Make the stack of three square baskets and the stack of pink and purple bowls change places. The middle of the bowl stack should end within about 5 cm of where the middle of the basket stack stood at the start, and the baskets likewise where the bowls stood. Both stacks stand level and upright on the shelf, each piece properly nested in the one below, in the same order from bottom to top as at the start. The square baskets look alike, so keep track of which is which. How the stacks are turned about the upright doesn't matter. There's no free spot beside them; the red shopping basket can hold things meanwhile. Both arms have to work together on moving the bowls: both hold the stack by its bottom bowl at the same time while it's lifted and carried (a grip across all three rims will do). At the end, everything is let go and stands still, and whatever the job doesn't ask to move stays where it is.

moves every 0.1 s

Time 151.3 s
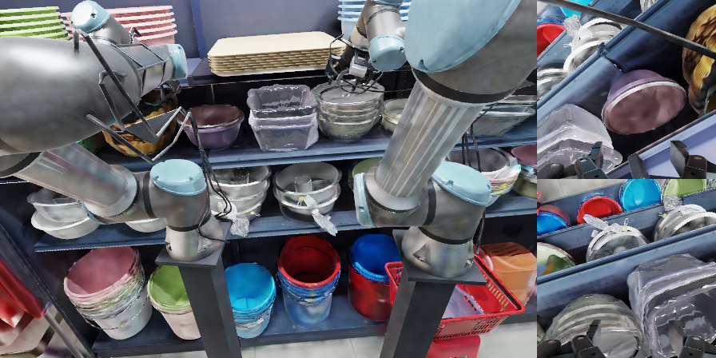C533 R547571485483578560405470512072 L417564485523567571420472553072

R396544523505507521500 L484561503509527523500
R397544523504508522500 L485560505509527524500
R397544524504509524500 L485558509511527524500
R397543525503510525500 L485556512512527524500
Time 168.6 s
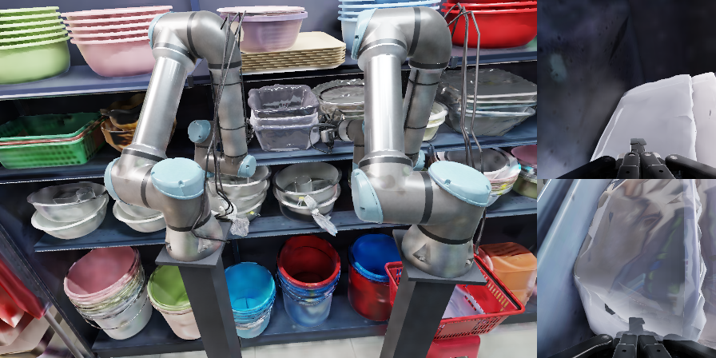C533 R537626533450531581484405526000 L477626534555537575522407530000

R495502501 L506501501
R498502500 L503501500
R499502500 L502501500
R499502500 L502501500
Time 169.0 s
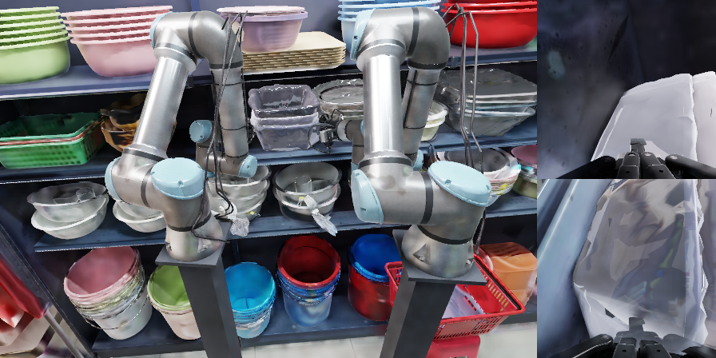C533 R536626534451531581484405526000 L478626534555537575522407530000

R499501499
R499501499
R494501499 L498500500
R489501500 L495500500
R478501500 L484500500
R468501500 L475500500
R455501501 L462500499
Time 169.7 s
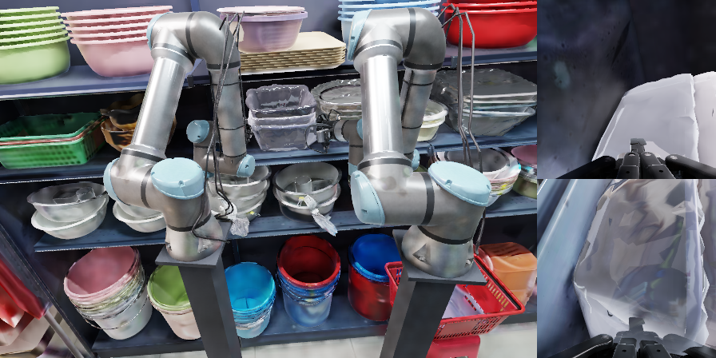C533 R533626534451531581484405526000 L474627535554538575522407531000

R444501501 L451499499
R433501502500497501500 L440499499501499500500
R425501502500496500500 L431499498501497500500
R419501503499495500500 L426499498501493500500
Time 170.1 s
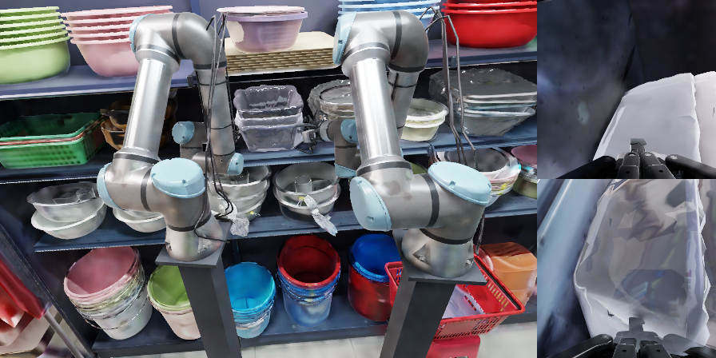C533 R518626535450531581484405526000 L460627535553538576522407531000

R415501503499495500500 L422499497501490499500
R413502504499494499500 L420499497501487499500
R412502504498494499500 L420500497501485499500
R412501503498494499500 L420500497502484499500
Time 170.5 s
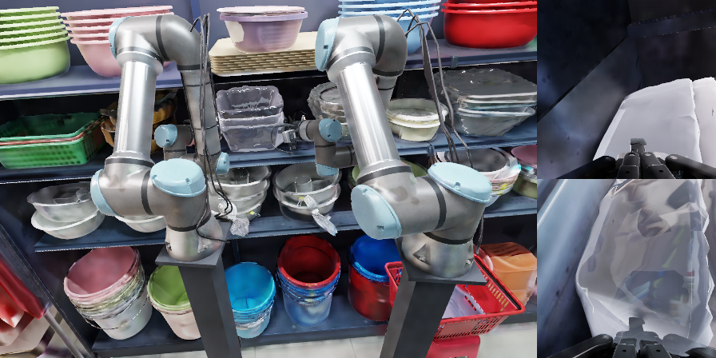C533 R499626536447532579482405526000 L440626535545537582518407532000

R413501502498494499500 L420500497502484499500
R416501501498495499500 L424500498502486499500
R420501500499496499500 L427500499502488499500
R427501500499497500500 L435500499501491499500
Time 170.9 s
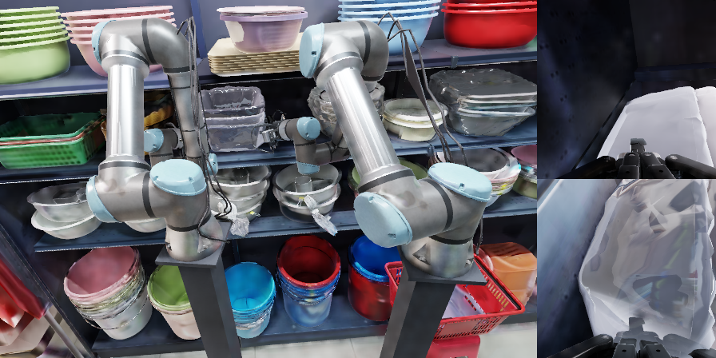C533 R479627537445534576480406527000 L421626534534535587513406532000

R434501500 L441500500501494500500
R443501499 L450500500500497500500
R451501499 L457500500
R460501499 L467500500
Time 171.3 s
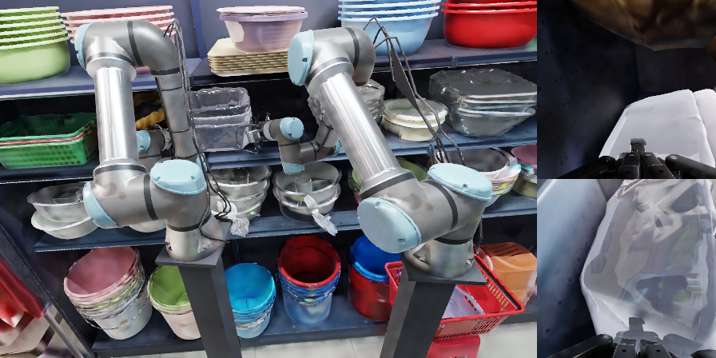C533 R466626538444534576480406527000 L408627534530535589512406533000

R468501499 L474500500
R478501498 L483499500
R485501498 L491499500
R491502498 L496499500
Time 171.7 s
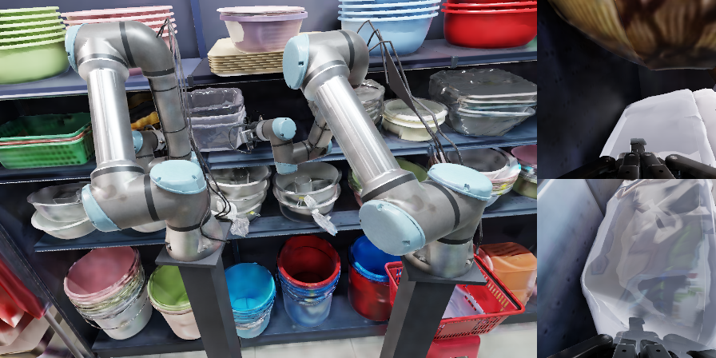C533 R460626538444534576480406527000 L403627535530535589511406533000

R494502498
R496502498
R497502499 L502499499
R497502499 L502499499
R497502499 L503499499
R505499493 L497496493
R513497488 L491494486
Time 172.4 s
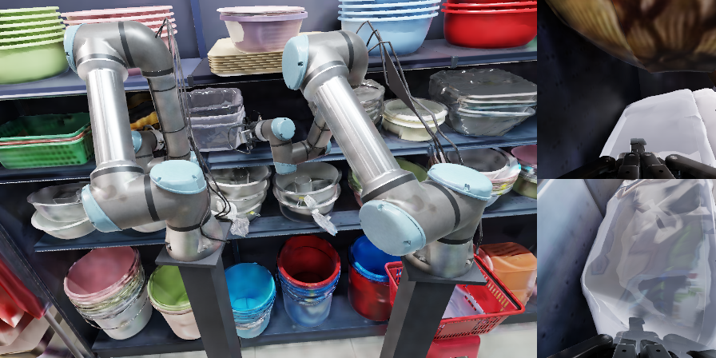C533 R460627537444534575480406527000 L402627534530535589512406533000

R523490474 L486488469496500501500
R532481465500500499500 L480483454491499503500
R533477460499501498500 L483480445485498506500
R530474457498502498500 L486479440480498508500
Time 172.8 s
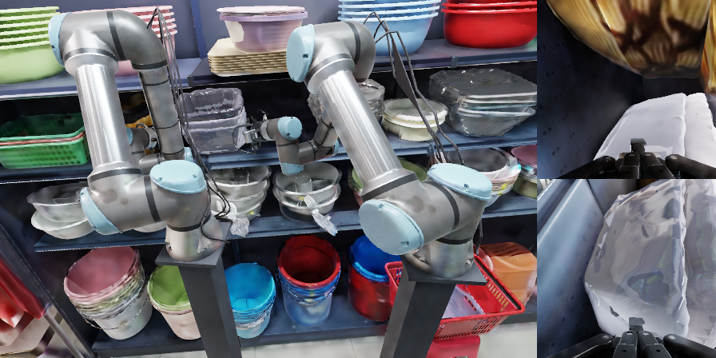C533 R466623530444534575480406528000 L398623525529541587513409539000

R523475461498503498500 L492481444477498509500
R518477466498503498500 L496484448475497509500
R512480471498503498500 L500487453474497509500
R508482475498503498500 L503489457474498509500
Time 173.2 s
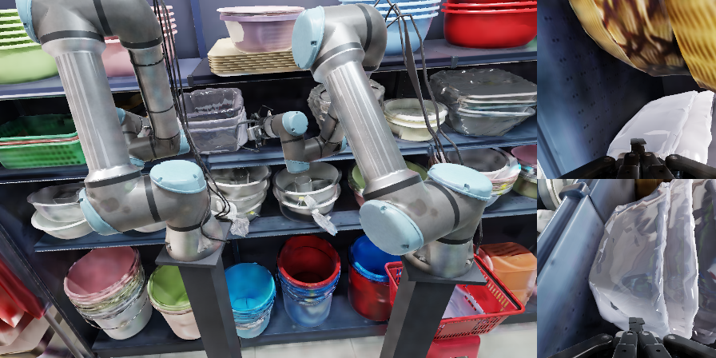C533 R470617521446537576479407530000 L396618513523559577518419556000

R506483478498503498540 L504490461473498509540
R504484479498503498540 L505490463473498509540
R503483480498503498540 L506490464473499509540
R502483481498503498540 L507489465473499509540
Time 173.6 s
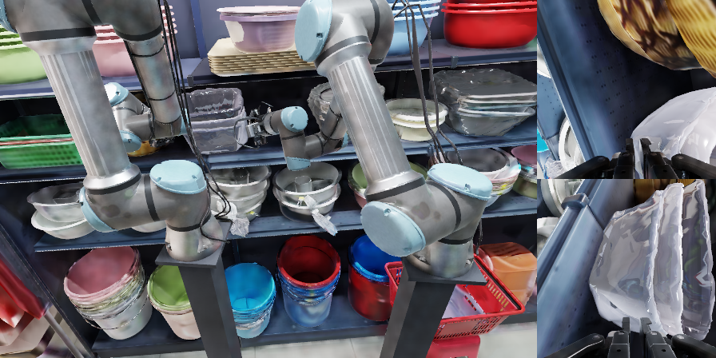C533 R471613516448539576478408532021 L398616505517576562523435573017

R502482480497503498540 L508487465472499509540
R501481480497503498540 L508486465471499509540
R501479479497503498532 L510484464470500508533
R501478478497504498532 L511482462470500508531
